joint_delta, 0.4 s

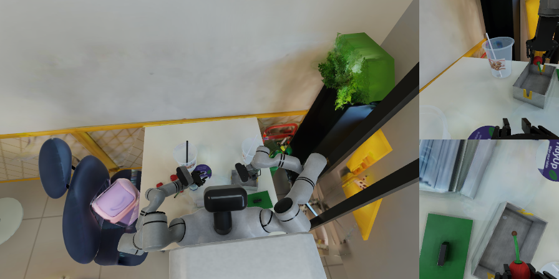R joints 49 74 -128 -108 -112 -87 139, 308 -198 108, 14 1 -99, 95 30 13, 31. L joints 4 -104 104 118 117 58 -130, 314 61 142, 45 -69 -57, -88 -43 -18, 26. Camera -148 41 1277, 52 -3 -85, -9 -100 -2

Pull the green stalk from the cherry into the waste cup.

R627617510694554534390469 L538430537481565455502499
